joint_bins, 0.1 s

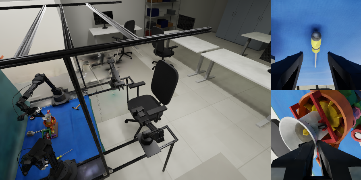R joints -26 17 -11 35 86 2, 91 -27 231, -53 22 -82, 68 -47 -57, 2. L joints 58 -12 59 -29 56 -28, 84 312 62, -44 -22 -87, 27 -96 11, 32. Camera -346 1033 1182, -32 -70 -63, -91 42 0

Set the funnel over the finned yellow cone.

128 128 128 128 128 128 0 128 128 128 128 128 128 127
